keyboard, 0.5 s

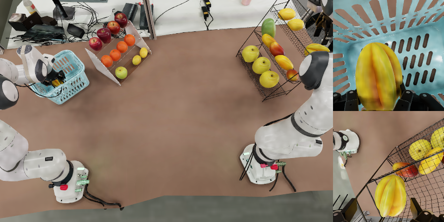R 709 708 663, 6 91 -42, 19 40 90, 89. L -720 1056 657, -9 99 7, 87 4 50, 60. Camera 1158, -2 92 40, 100 2 0

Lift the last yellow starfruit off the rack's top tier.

R> d2 f9 s3 L> a1 f15 s2 x40
